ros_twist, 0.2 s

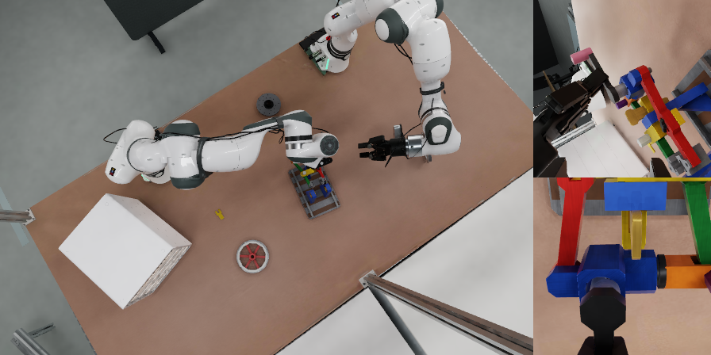R 314 96 162, -29 8 -95, -20 -98 -2, 12. L 478 254 236, -52 -77 -37, 54 4 -84, 56. Camera 547 -258 1466, -16 9 -98, 56 83 -1

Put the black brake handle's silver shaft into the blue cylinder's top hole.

right_twist: {linear: {x: 0.001, y: 0.000, z: -0.018}, angular: {x: -0.07, y: 0.03, z: 0.00}}
right_gripper: {position: 0.000}
left_twist: {linear: {x: 0.000, y: 0.000, z: 0.000}, angular: {x: 0.00, y: 0.00, z: 0.00}}
left_gripper: {position: 0.056}
